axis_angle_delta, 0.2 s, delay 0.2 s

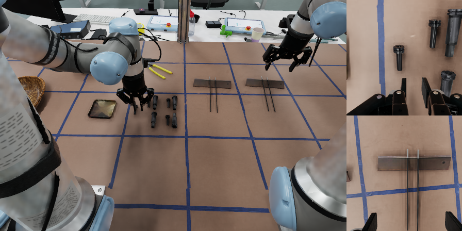R 544 -362 143, 12 -1 -99, -9 -100 0, 89. L 412 183 52, 0 0 -100, 4 -100 0, 24. Camera -90 41 591, 65 1 -76, 2 -100 1

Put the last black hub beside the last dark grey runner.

right position: 0.0 0.0 0.0
left position: 1.1 1.1 -0.1; rotation: 0.00 0.07 1.00 0.5; gripper: 2.4
